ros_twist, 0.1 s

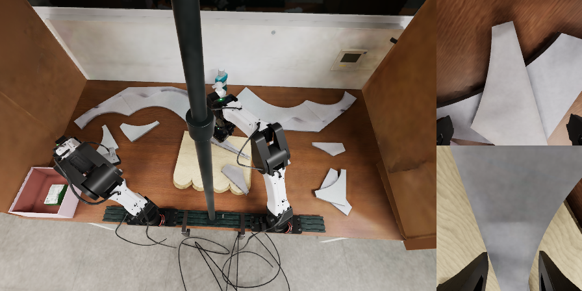R 345 -19 94, 1 0 -100, 78 -63 1, 36. L 156 485 59, 0 0 -100, -75 -66 0, 86. Camera -147 -30 916, 48 3 -87, 5 -100 -1

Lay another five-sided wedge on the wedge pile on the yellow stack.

right_twist: {linear: {x: -0.003, y: 0.001, z: -0.003}, angular: {x: 0.00, y: 0.00, z: 0.00}}
right_gripper: {position: 0.000}
left_twist: {linear: {x: 0.002, y: -0.003, z: -0.003}, angular: {x: 0.00, y: -0.03, z: 0.02}}
left_gripper: {position: 0.086}
